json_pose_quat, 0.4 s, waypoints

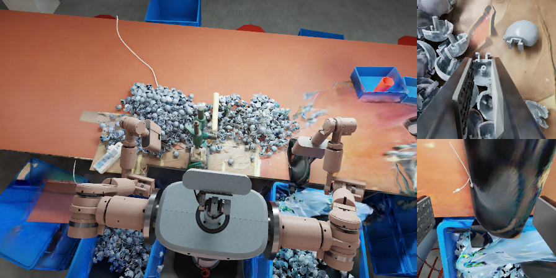R 424 -426 123, -1 -1 -100, -3 -100 1, 82. L 463 284 60, 20 -40 -89, -98 -17 -14, 14. Camera -146 12 1259, 49 3 -87, 11 -99 2
{"right": {"position": [0.424, -0.426, 0.123], "rotation": [0.003, 1.000, -0.015, -0.004], "gripper": 0.082}, "left": {"position": [0.463, 0.284, 0.060], "rotation": [0.091, 0.734, -0.639, 0.212], "gripper": 0.014}}

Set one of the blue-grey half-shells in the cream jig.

{"right": {"position": [0.425, -0.426, 0.123], "rotation": [0.003, 1.000, -0.016, -0.004]}, "left": {"position": [0.464, 0.285, 0.056], "rotation": [0.086, 0.730, -0.643, 0.215], "gripper": 0.012}}
